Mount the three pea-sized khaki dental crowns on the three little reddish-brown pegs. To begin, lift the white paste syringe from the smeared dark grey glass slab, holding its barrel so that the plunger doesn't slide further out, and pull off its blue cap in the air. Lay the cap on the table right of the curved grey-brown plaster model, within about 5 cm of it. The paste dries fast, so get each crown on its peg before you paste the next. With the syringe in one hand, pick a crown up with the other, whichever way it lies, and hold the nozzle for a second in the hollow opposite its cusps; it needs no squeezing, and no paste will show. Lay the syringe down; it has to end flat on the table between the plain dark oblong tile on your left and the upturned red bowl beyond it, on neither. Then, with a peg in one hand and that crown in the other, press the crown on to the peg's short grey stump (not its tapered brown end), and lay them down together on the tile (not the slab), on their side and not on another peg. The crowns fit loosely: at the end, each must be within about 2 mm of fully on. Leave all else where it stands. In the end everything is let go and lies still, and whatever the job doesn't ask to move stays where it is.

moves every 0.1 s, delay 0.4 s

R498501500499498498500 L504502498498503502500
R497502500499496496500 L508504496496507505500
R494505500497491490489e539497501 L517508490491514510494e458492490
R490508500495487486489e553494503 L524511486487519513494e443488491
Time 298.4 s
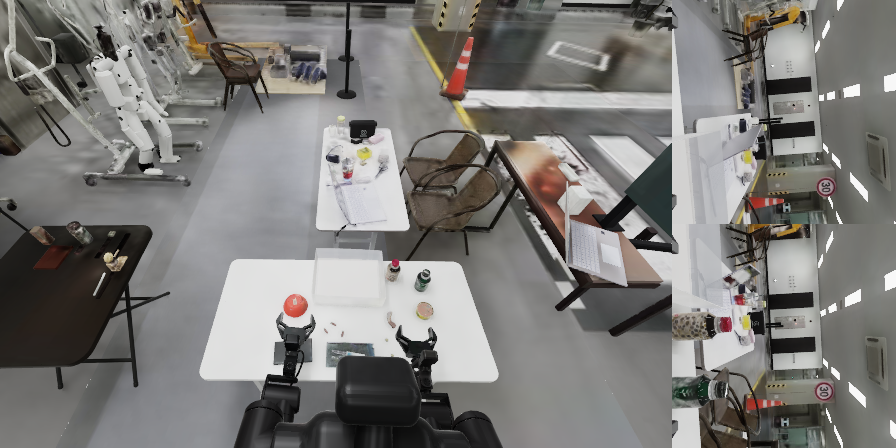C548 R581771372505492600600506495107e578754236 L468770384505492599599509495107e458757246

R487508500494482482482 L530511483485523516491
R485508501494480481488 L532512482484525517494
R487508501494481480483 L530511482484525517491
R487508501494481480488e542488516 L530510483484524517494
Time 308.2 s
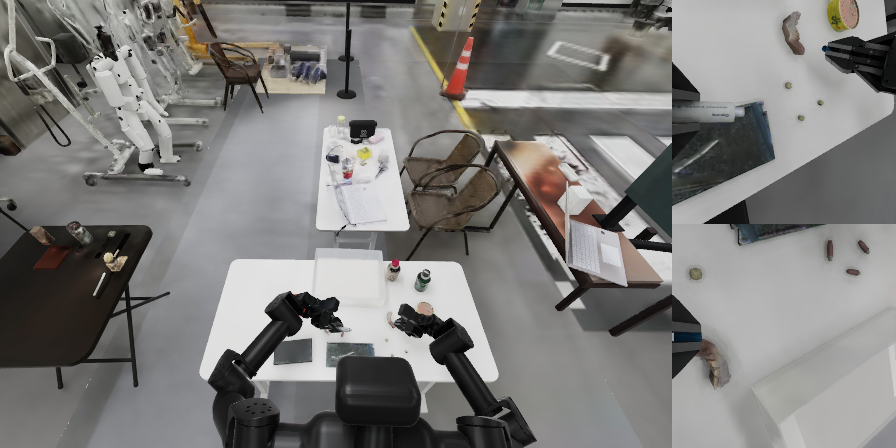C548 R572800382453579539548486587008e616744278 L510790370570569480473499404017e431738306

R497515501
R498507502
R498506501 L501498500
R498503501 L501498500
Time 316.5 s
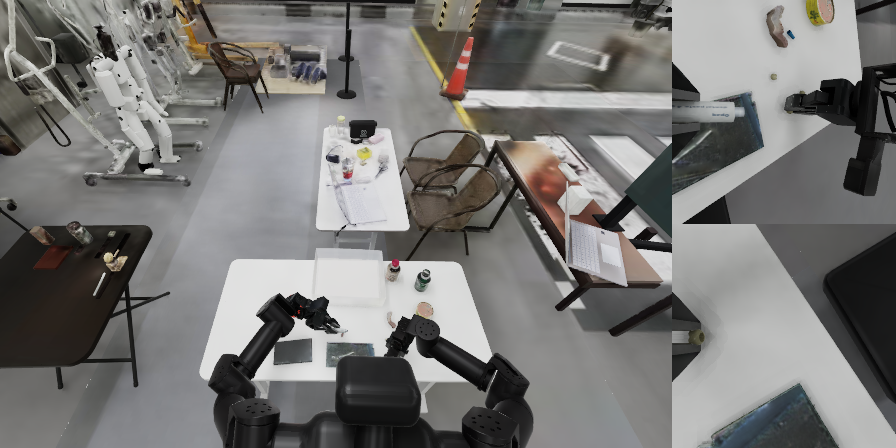C548 R564812355498600501416498555010e622729297 L508789369577559476471498404017e432739305

R485480510523494521490 L511499493486484496490
R485481509522494521490 L511500493485483496490
R484481510522495521490 L512498492485484495490
R485481511522495521490 L511499493486484496490
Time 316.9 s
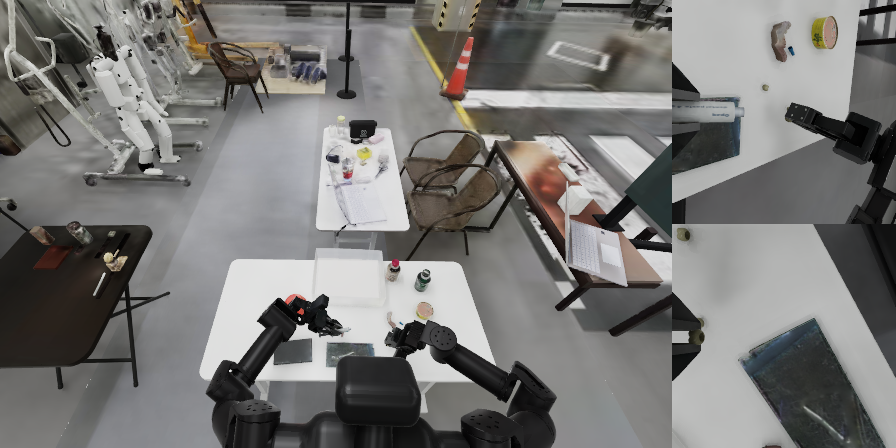C548 R557798362471590531419459542010e632724289 L511789368583552482490482402017e431742300

R484482510522495521490 L511499493486484496490
R485482512523495521490 L511498493486484496490
R482482512523495522490 L510498494486484496490
R476485514520496520490 L509498494488487496490
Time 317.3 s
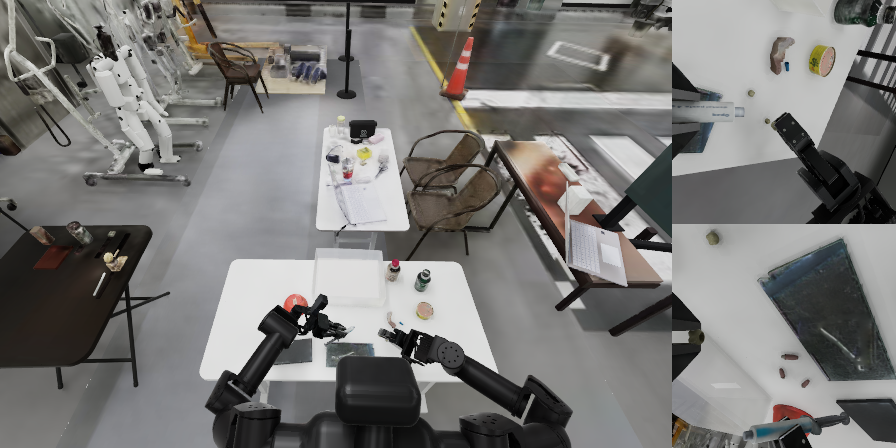C548 R549788368442560555435425513011e636724281 L516788366589545493512462408017e432746294

R470487515518496518490 L507499495490489497490
R471493512510498510490 L504500496494492498490
R476501510502500502490 L503500497496496498490
R487498507 L501501497498498499490
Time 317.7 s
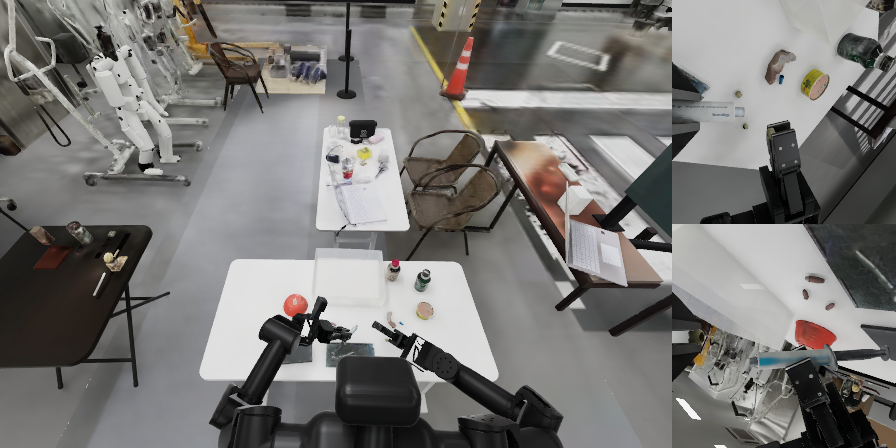C548 R542780373425517563461410478011e632730279 L520787364591541506530444423017e436751287

R496496504
R500497503
R500497502
R500497502
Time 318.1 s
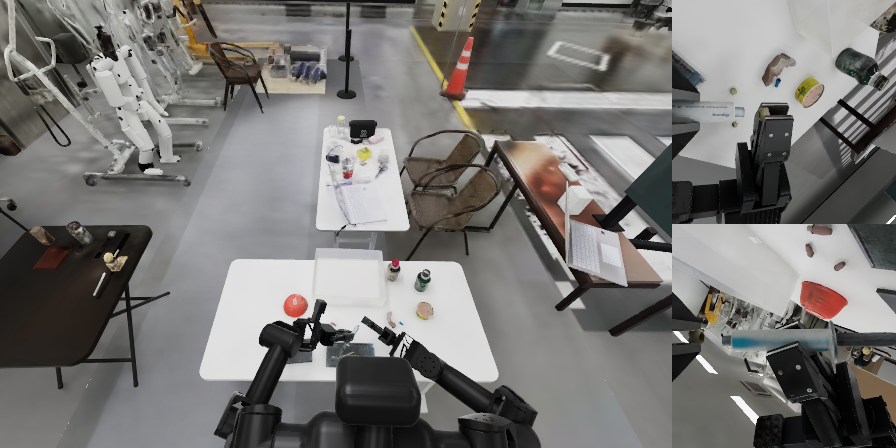C548 R532778377422501562472410467011e623738282 L522787363592539512535437431017e440753283

R500497502
R500497502
R500498501
hold
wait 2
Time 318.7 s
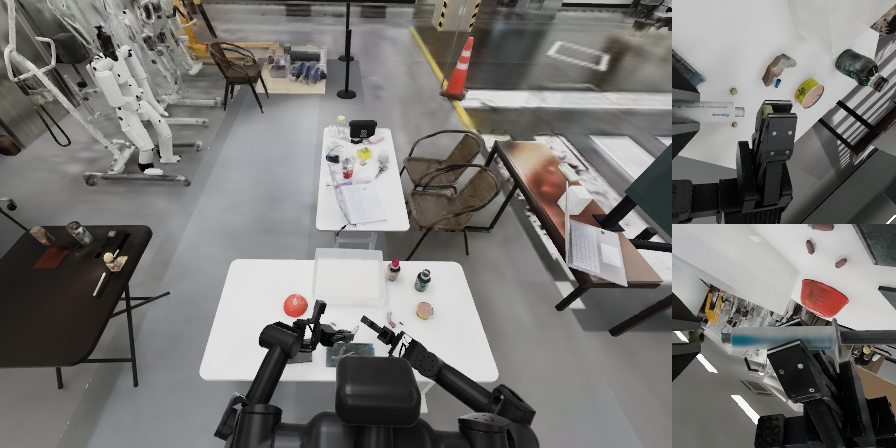C548 R532778378422501562472410466011e622738282 L522787362591539512536437431017e440754282

L501499502
L503498503
L503497505
L503497505
L503498504
L504498503
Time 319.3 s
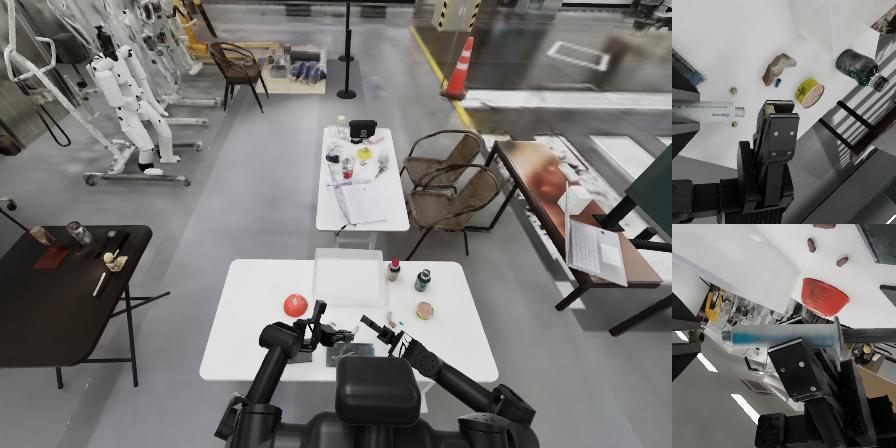C548 R532778378422501562472410466011e622738283 L522787363591539512536437431017e440754283

L503499503
L503498503e497497507
L503498503e496497507
L501499504
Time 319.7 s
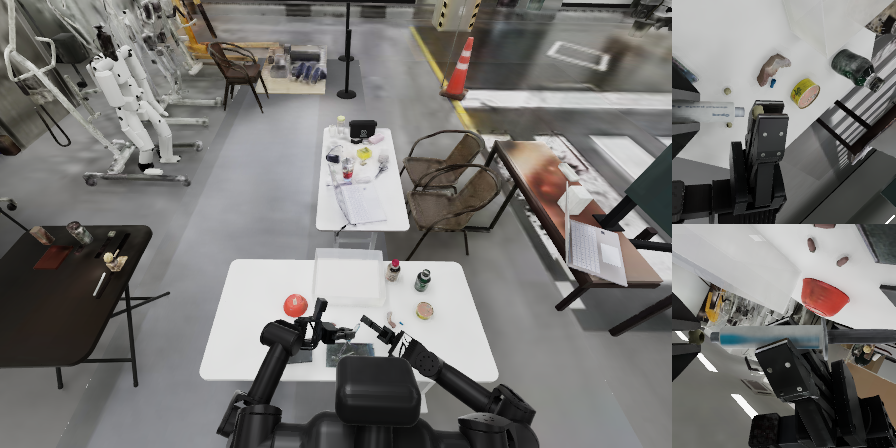C548 R532778378422501562472410466011e622738283 L523786364591539512536437431017e441753284

L501499503
L501499503
L502499502
L503499502
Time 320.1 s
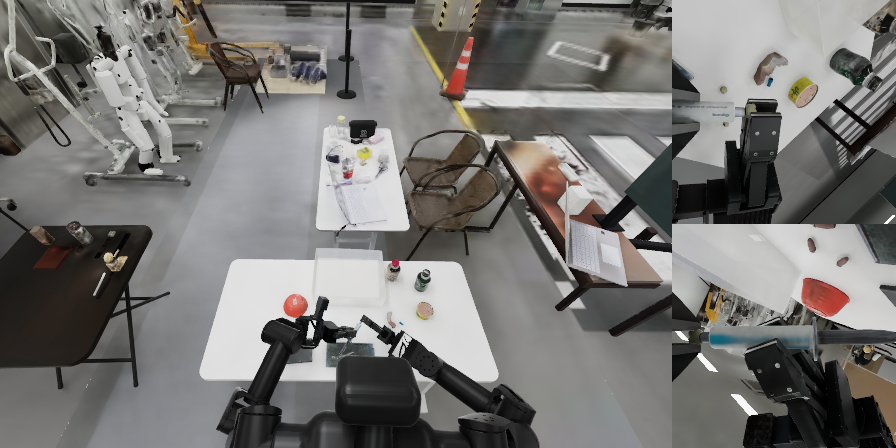C548 R532778378422501562472410466011e622738283 L524785365592539512536436432017e441753286

L502499501
hold
hold
hold
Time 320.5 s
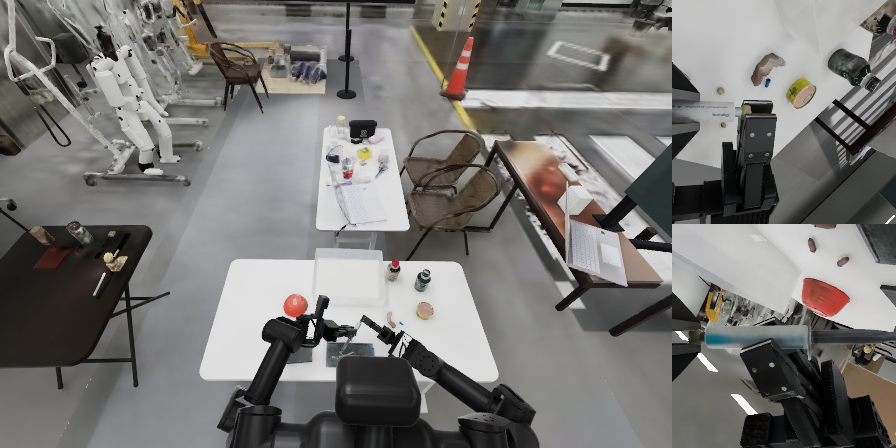C548 R532778378422501563472410466011e622738283 L525784366592538512536437431017e441753287

L501500501
L502499502
L501500501
hold
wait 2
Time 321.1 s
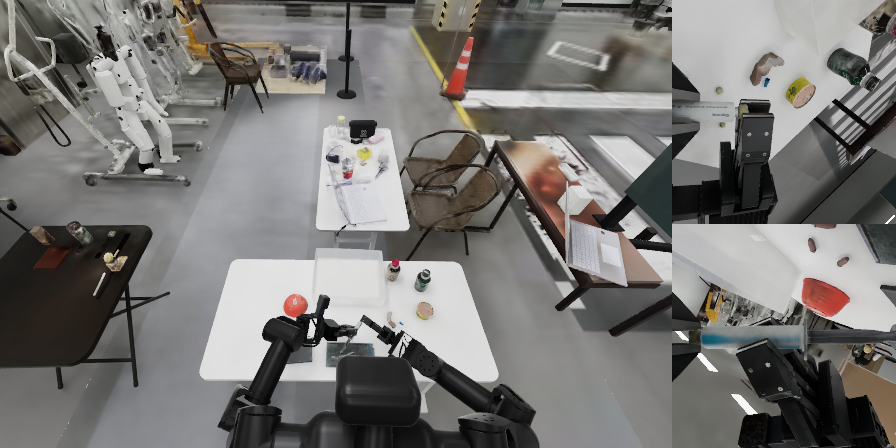C548 R532778378422501563472410466011e622738283 L525784367591539512536437431017e441753287

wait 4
L496503495
L492506490
L478511494503504506490
L465513501506509512490
L452514512510513518490
L445516517513516522490
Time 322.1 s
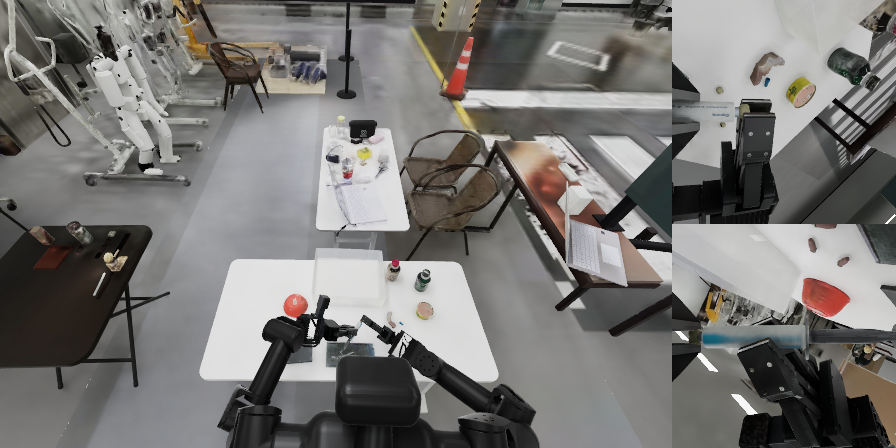C548 R532778378422501563472410466011e622738283 L524785365591539512535437431017e439751288

L441516519514517523490
L441516518514518523490
L440517518513517524490
L440516518513517524490
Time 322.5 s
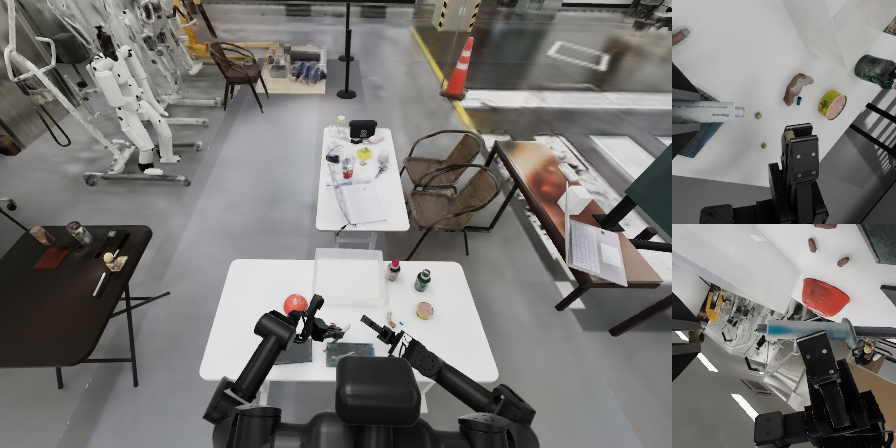C548 R532778378422501563472410466011e622738283 L506792368582558503534456417017e429744293

L442519517513516522490
L442522516512515521490
L458528509506509513490
L475531504502503504490
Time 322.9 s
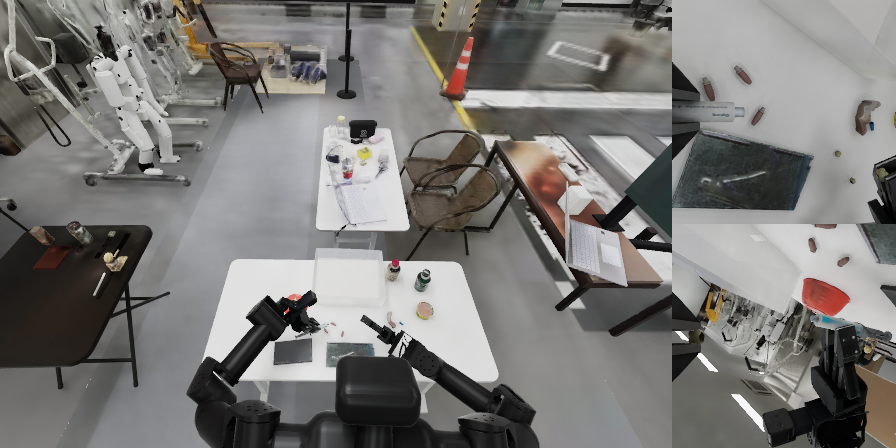C548 R532778378422501563472410466011e622738283 L485798376562579500523482404017e420735300

L489525500
L496515499
L501509499
L501507499
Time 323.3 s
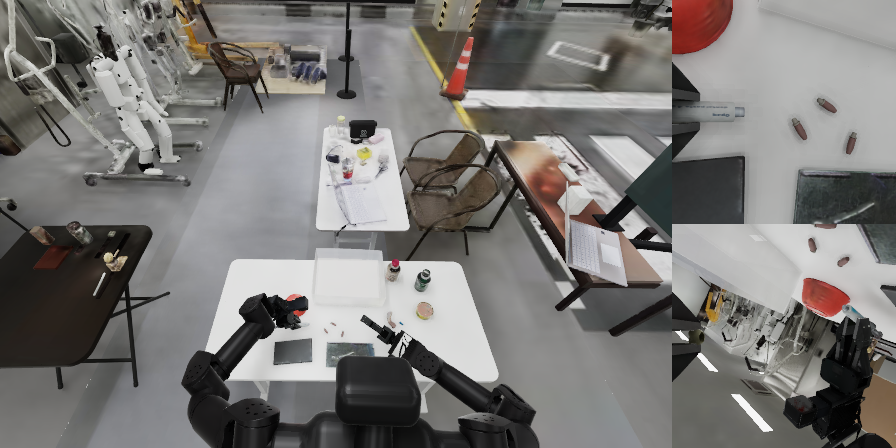C548 R532778378422501563472410466011e622738283 L465810382543590504507501400017e417730303

L500505499
L500503500
L500502500500500500516
L501501500500500500516
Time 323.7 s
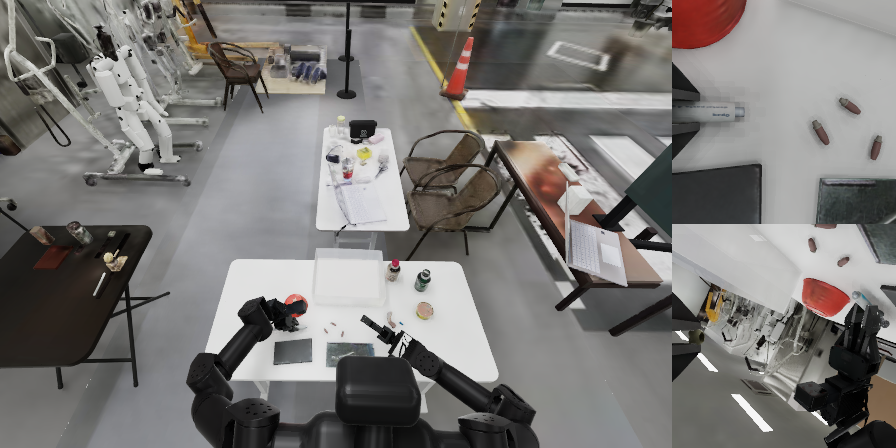C548 R532778378422501563472410466011e622738283 L464814382542591503507500400017e419731303

L500500500500500500514
hold
hold
hold
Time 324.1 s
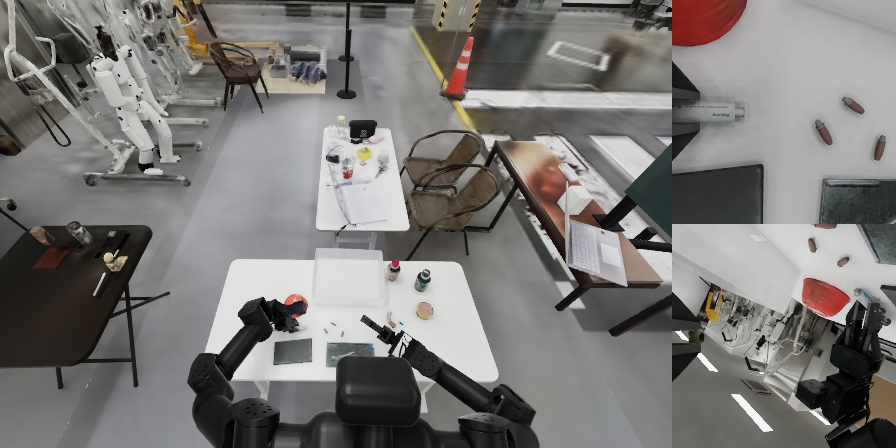C548 R532778378422501563472410466011e622738283 L464815382542591503507500400028e419732303

hold
L500492500
L500484500
L510473500501493497500
L520466500503486495500
L535478497504478491500
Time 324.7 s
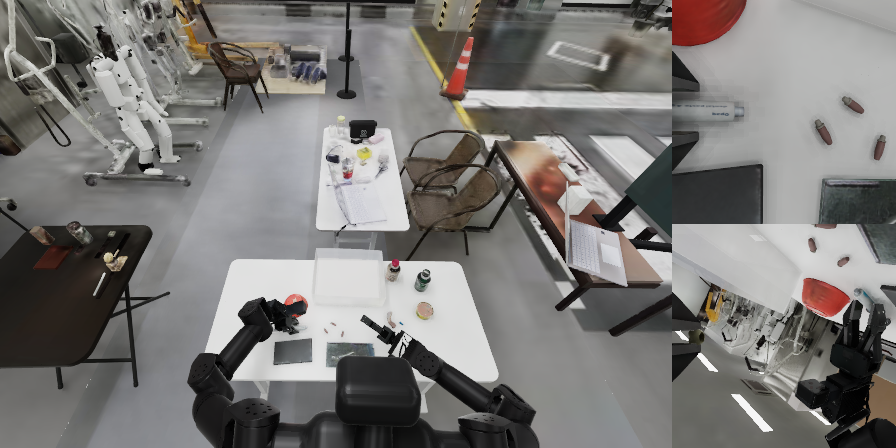C548 R532778378422501563472410466011e622738283 L464814382542591503507500400032e418731303

L543492495505472488500
L548500491505471487500
L548500492506471488500
L548499492507470488500
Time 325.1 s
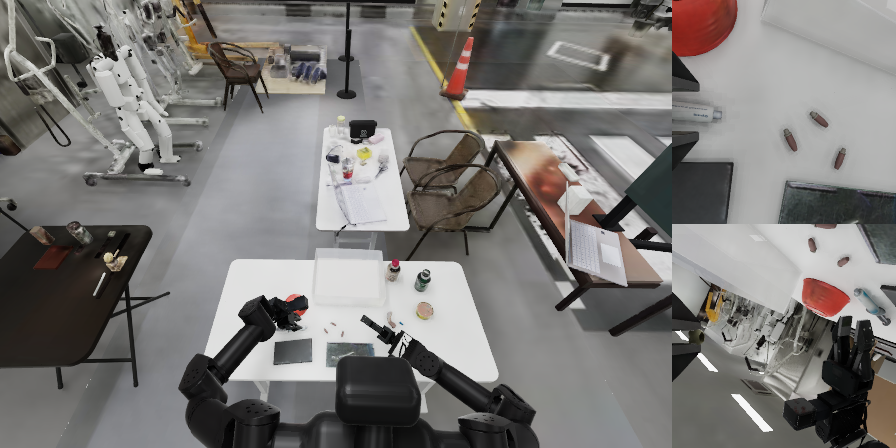C548 R532778378422501563472410466011e622738283 L469804383546588513523502403032e416732299

L548499491508470488500
L547501491509470490495
L546502491510470491495
L544505491509472491494
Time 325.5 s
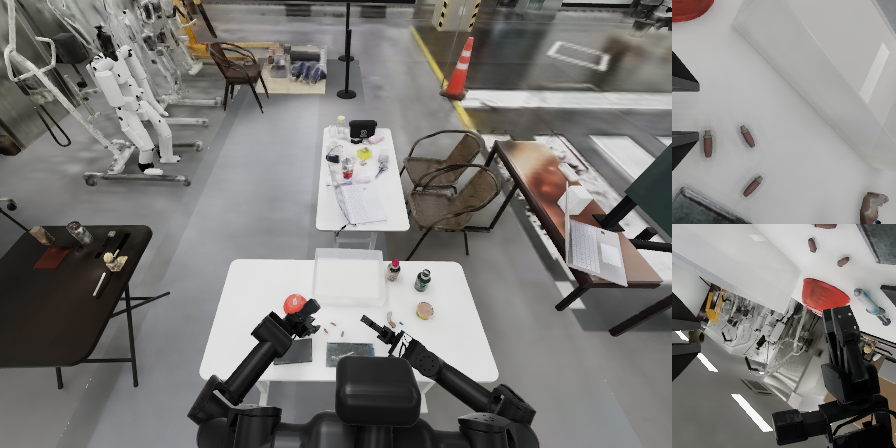C548 R532778378422501563472410466011e622738283 L490803381546576547567505426032e429746283

L540511491507475492500
L525518492503486495500e522501488
L511522493499497498500e493500503
L497513500
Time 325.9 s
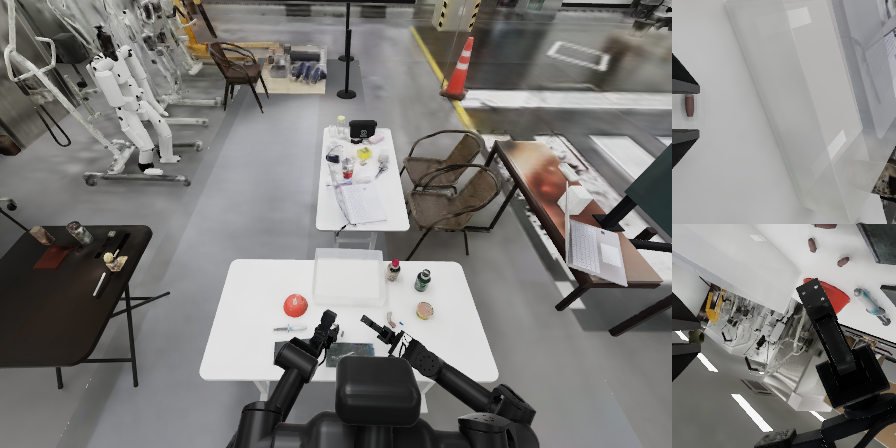C548 R532778378422501563472410466011e622738283 L507802380528560575593503463027e451758267

L500503501
hold
hold
hold
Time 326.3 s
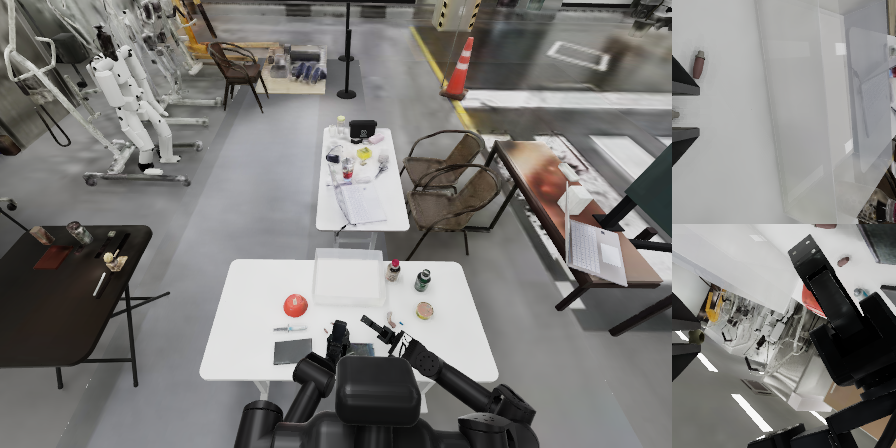C548 R532778378422501563472410466011e622738283 L513808377520558579597500475026e460759262

L501505500501502500500
L503511500501503500500
L501514499
L501512499e484499512
L500509500e481498513
L499506501
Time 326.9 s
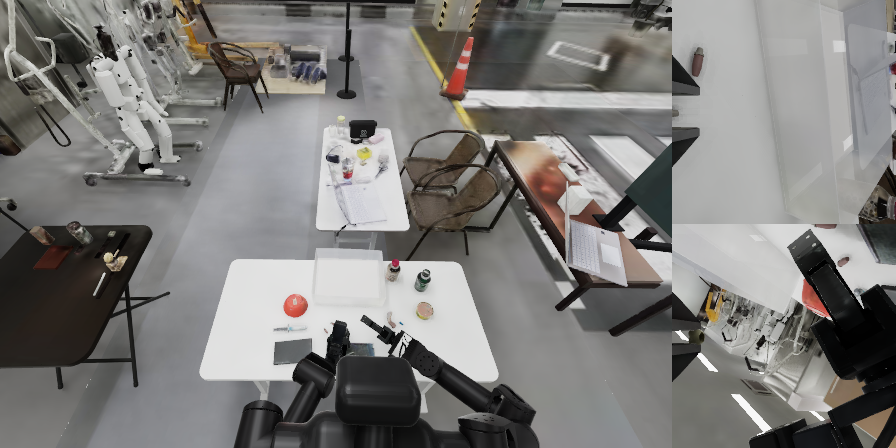C548 R532778378422501563472410466011e622738283 L514810377522557579596500473026e458759263

L501503500
L500502500
Le491498507
Le491498507
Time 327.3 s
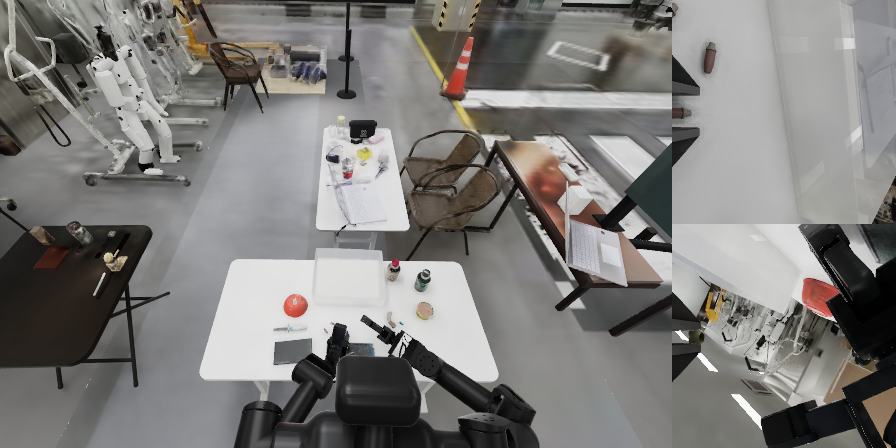C548 R532778378422501563472410466011e622738283 L514814377523557579596500472026e454759266

hold
L501502499
L500502499
L499501499
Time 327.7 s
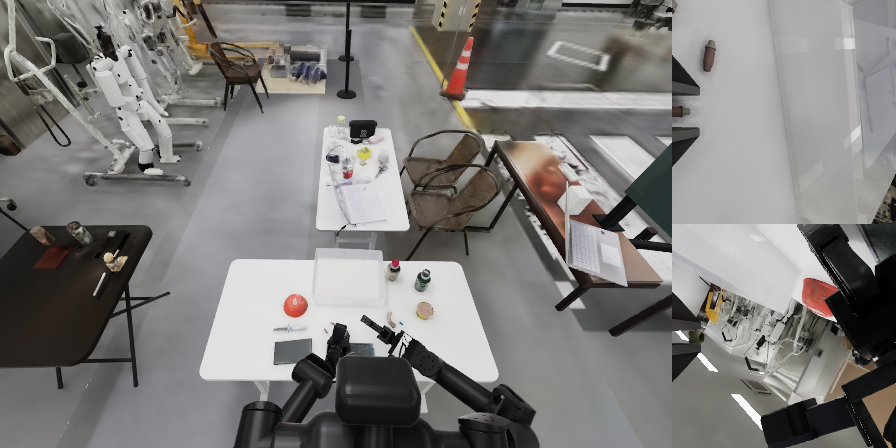C548 R532778378422501563472410466011e622738283 L514814378523557579596500472026e453759268

hold
hold
L500498499
L500495499
